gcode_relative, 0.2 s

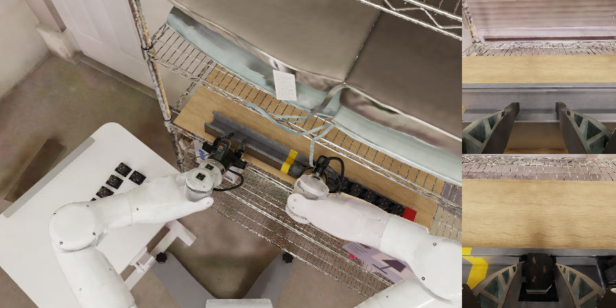R 469 -257 242, 62 -35 -70, -49 -87 0, 30. L 575 -14 238, 80 -45 -39, -49 -87 0, 44. Camera 72 22 1206, 43 -2 -90, 0 -100 2

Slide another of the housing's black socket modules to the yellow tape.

T1 G91 G1 X13.4 Y23.5 Z-0.2 A0.0 B0.0 C0.0 S28.5
T2 G91 G1 X-0.4 Y-0.4 Z0.0 A0.0 B0.0 C0.0 S44.3
